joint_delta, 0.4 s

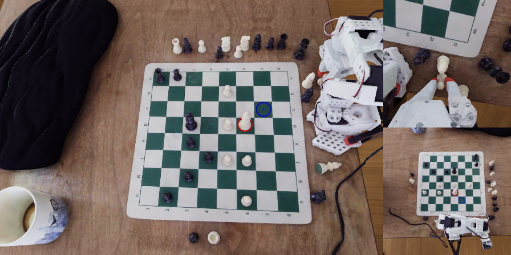R joints 100 -34 59 65 19, -22 -120 29, -1 0 -100, 10 -99 0, 10. Camera 226 196 575, 7 -36 -93, -99 5 -9

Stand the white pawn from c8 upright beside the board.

R500508500495505494
